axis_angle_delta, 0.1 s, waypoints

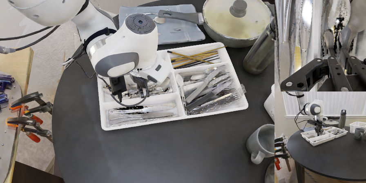R 543 135 24, 0 0 -100, -14 99 0, 16. Camera 517 -243 766, 1 45 -89, 100 -6 -2

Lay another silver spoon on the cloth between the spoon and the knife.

position: -0.1 -0.3 0.0; rotation: -0.02 0.31 -0.95 0.5; gripper: 1.7
